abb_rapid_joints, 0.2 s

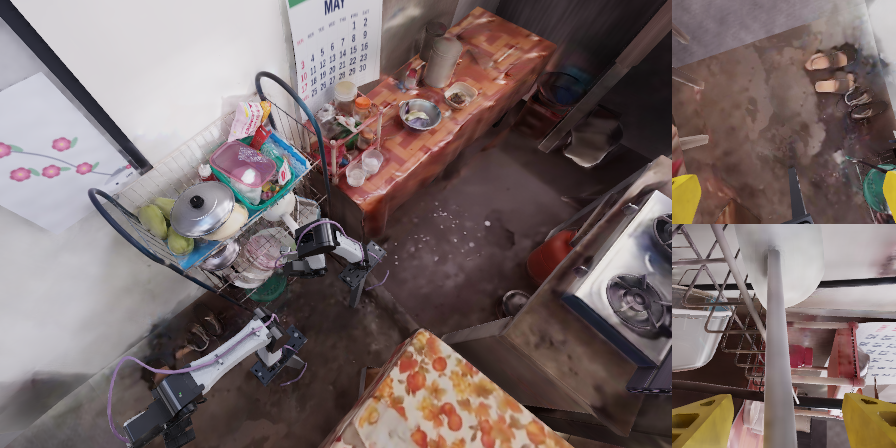R joints 52 119 21 42 79 -34, 269 -148 -186, 84 -52 -16, 14 -8 99, 57. L joints 85 76 97 -83 7 11, 43 500 111, 17 45 -88, 95 -31 2, 94. Camera -207 154 1080, 29 -31 -90, -74 -68 0
T_ROB_R: MoveAbsJ [52.2,118.6,20.6,41.6,79.3,-34.3], vmax, fine, tool0;
T_ROB_R: g_MoveTo 57.1;
T_ROB_L: MoveAbsJ [85.1,75.8,96.8,-83.2,7.3,11.2], vmax, fine, tool0;
T_ROB_L: g_MoveTo 94.4;

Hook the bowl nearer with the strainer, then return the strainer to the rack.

T_ROB_R: MoveAbsJ [51.1,119.7,20.6,46.0,77.0,-36.3], vmax, fine, tool0;
T_ROB_R: g_MoveTo 17.4;
